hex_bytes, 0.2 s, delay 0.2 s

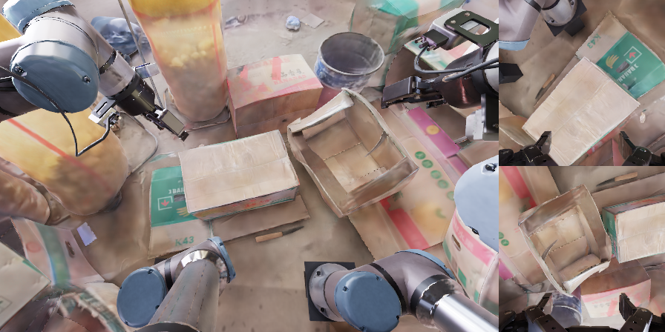R 311 325 293, -1 88 48, -100 -2 2, 88. L -207 446 312, 30 95 -2, -79 26 56, 88. Camera 941, -2 90 43, 100 2 0

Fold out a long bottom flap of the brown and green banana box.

8008008008008008000006BC826A0E9BE9B3A03000
